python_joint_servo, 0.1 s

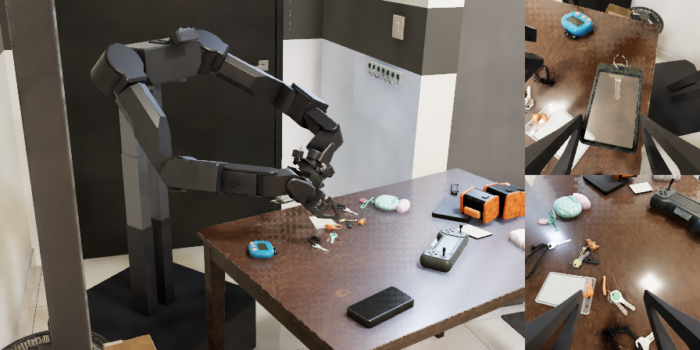R joints -43 2 25 -49 -18 36 39, 612 9 86, 47 62 -63, 80 -60 0, 74. L joints 57 -29 -70 60 40 -69 -21, 457 81 87, -15 -67 -73, -98 17 4, 70. Camera 1364 -1482 802, -52 78 -34, 83 55 0
right.servo_j([-0.758, 0.044, 0.442, -0.862, -0.317, 0.629, 0.673])
right.gripper.move(0.074)
left.servo_j([0.999, -0.498, -1.220, 1.046, 0.697, -1.200, -0.362])
left.gripper.move(0.070)

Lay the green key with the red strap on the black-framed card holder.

right.servo_j([-0.772, 0.007, 0.464, -0.815, -0.298, 0.625, 0.649])
right.gripper.move(0.075)
left.servo_j([1.010, -0.534, -1.180, 1.074, 0.703, -1.219, -0.350])
left.gripper.move(0.056)
